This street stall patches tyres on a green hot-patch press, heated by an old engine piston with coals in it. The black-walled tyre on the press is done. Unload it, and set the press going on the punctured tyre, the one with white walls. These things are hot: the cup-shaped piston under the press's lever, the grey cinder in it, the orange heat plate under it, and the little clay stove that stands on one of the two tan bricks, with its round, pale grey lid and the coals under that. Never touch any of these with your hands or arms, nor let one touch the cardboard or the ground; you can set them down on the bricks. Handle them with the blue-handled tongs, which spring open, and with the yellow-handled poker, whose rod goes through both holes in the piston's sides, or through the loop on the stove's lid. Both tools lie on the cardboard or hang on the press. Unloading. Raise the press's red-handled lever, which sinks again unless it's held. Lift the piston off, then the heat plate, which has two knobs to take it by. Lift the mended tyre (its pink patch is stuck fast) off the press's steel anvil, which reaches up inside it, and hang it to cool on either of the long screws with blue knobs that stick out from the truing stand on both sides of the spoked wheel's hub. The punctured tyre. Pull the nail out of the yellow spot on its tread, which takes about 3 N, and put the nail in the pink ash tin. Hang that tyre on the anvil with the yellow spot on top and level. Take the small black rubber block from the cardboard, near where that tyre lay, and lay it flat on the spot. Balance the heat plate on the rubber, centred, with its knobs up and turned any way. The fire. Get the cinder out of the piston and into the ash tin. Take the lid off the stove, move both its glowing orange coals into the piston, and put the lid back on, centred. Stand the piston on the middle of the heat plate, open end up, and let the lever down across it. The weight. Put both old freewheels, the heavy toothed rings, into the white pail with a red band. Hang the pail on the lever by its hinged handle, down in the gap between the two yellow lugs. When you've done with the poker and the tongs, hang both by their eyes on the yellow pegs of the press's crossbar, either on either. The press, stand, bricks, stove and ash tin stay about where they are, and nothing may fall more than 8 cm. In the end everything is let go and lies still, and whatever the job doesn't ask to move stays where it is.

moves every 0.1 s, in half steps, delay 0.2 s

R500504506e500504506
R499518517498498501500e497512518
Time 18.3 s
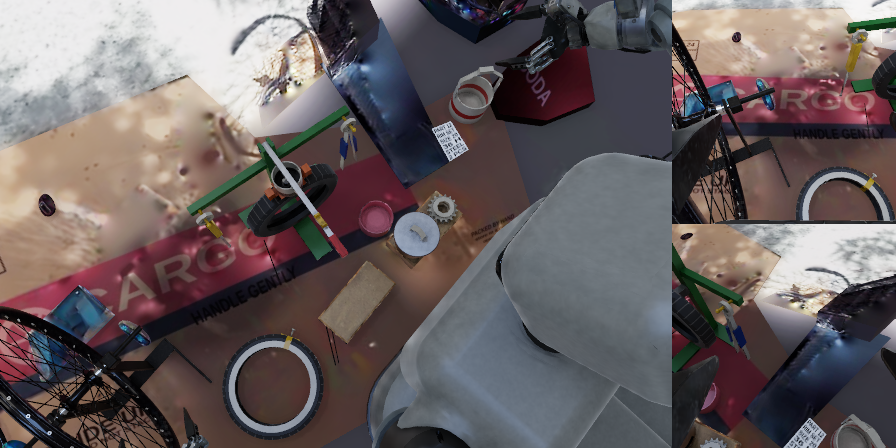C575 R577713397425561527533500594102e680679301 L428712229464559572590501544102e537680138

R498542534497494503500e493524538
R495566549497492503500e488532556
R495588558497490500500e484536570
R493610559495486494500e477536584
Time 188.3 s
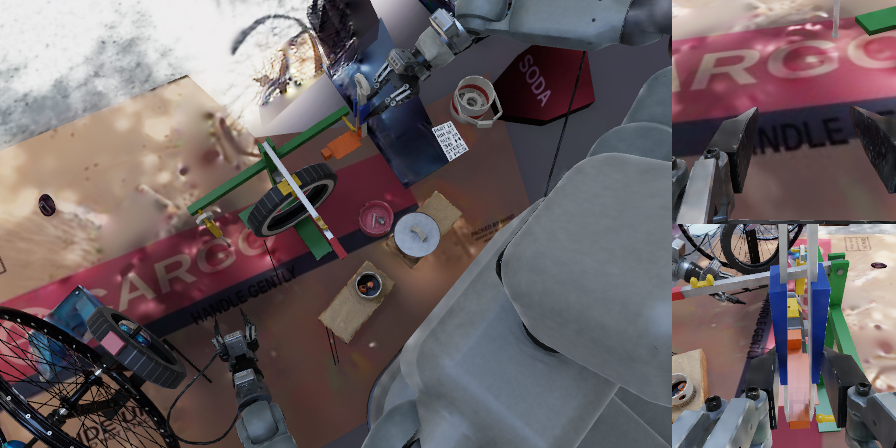C575 R512740372426547451445501584026e643670374 L432819275462548580592509538059e498718164

L491544290490476485500e570482465
L501536289488478486500e567478468
L508522299488478489500e560476471
L512512311489480491500e554474474
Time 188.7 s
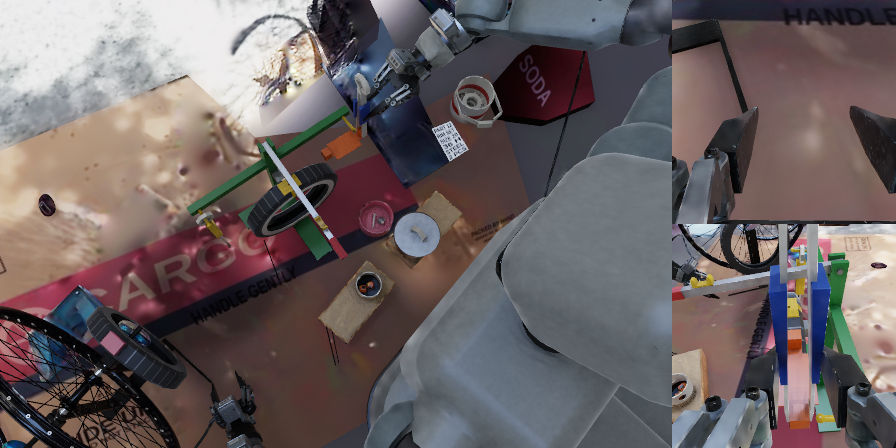C575 R512740372426547451445501584026e643670374 L430829235458557571586502550059e513715157

L520504331491482492500e548476479
L518498351492484494500e541478483
L518494381493488495500e532480485
L512494410495490497500e522484489
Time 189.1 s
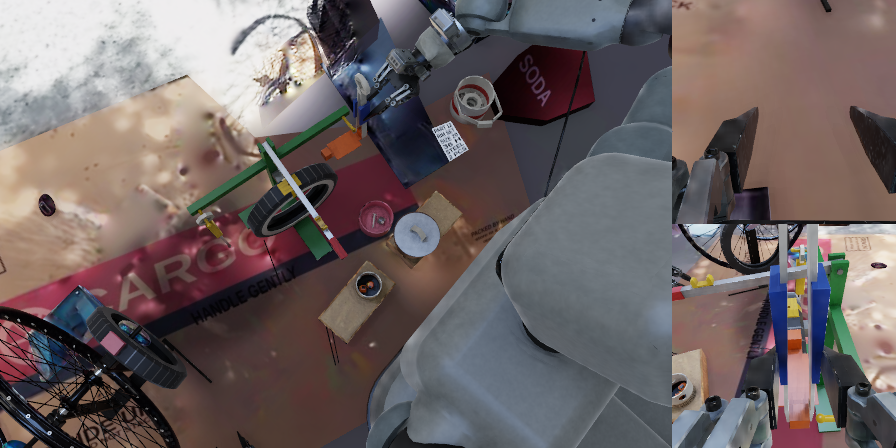C575 R512740372426547451445501584026e643670374 L434831201454564561580500560059e523711152

L506496447496494498500e513490494
L502498475e507496499
L499500490
L500500494
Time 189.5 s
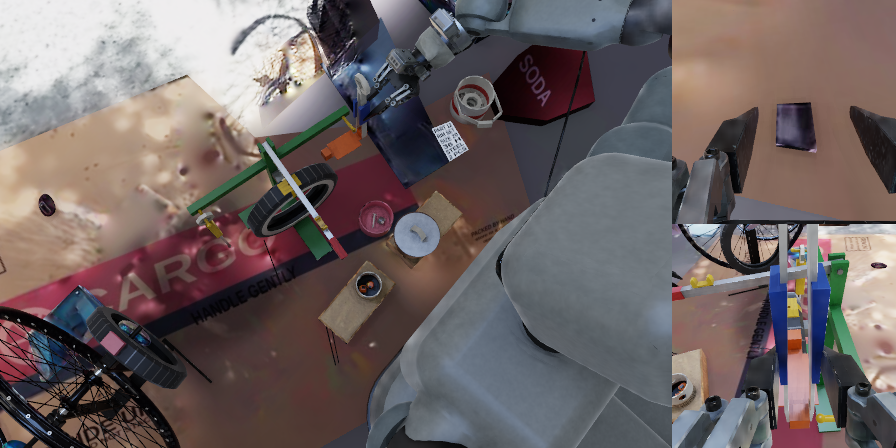C575 R512740372426547451445501584026e643670374 L436830186452567557577500564059e527708150

L500502494
L500502494
L499500496
L499500496
L499502496
L500502494
L499500496
L500502494
L499500496
L499500496
hold
L499502496
L499502496
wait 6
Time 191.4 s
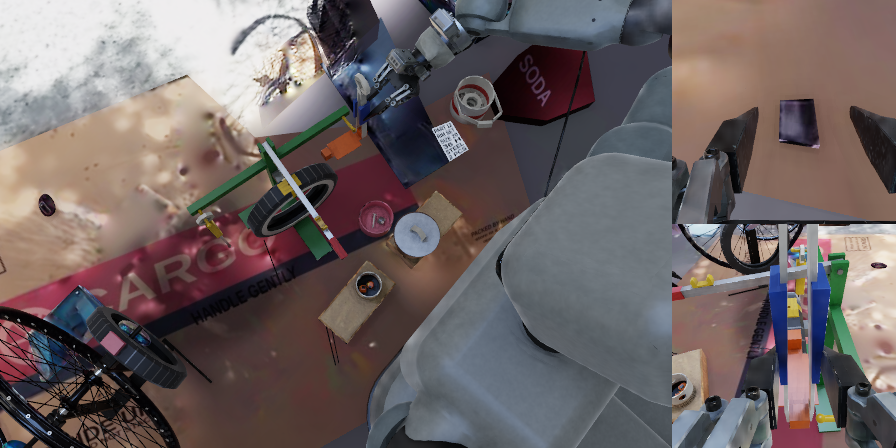C575 R512740372426547451445501584026e643670374 L436830185452567557577500564059e528708150

L498508501
L495516504500498500500
L492528507500496500495
L491538508500496500495
L494536505
L498530501
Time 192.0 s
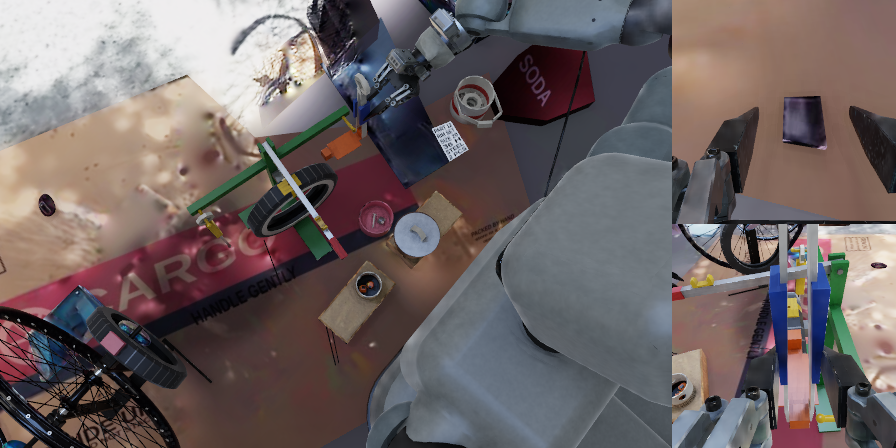C575 R512740372426547451445501584026e643670374 L435834186451567556575500566058e526711152

L503516500502500499460
L504506502502500499460
L501502502500500500467
L501500502500500500483
